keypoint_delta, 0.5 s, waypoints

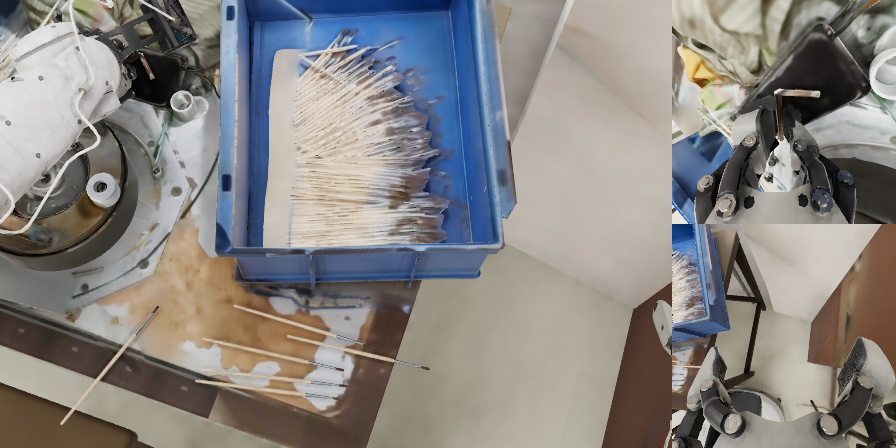R 346 718 173, 16 60 78, 98 -1 -19, 120. L -282 963 571, -1 82 57, 45 51 -73, 5. Camera 1008, 0 94 34, 100 0 0

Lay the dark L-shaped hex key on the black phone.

L500507502497498503501503496
